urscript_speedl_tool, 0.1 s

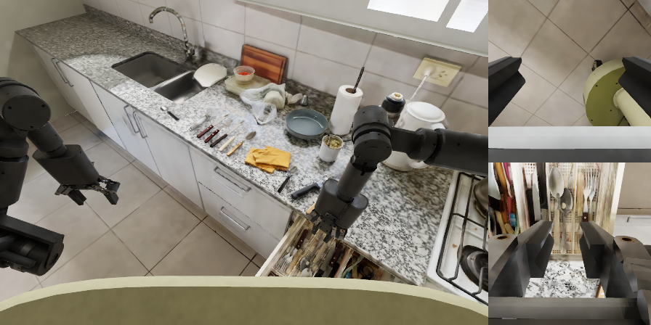R 218 624 287, -1 100 0, -78 -1 63, 25. L -409 564 352, 1 100 -2, 100 -1 2, 78. Base. Camera 688, 0 75 66, 100 0 0

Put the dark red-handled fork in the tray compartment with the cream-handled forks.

speedl(in_tool([0.003, -0.002, 0.000, 0.00, 0.00, 0.00]), a=5) # right
rq_move(167) # right
speedl(in_tool([0.000, 0.000, 0.000, 0.00, 0.00, 0.00]), a=5) # left
rq_move(0) # left
set_base([0.000, 0.000, 0.00])
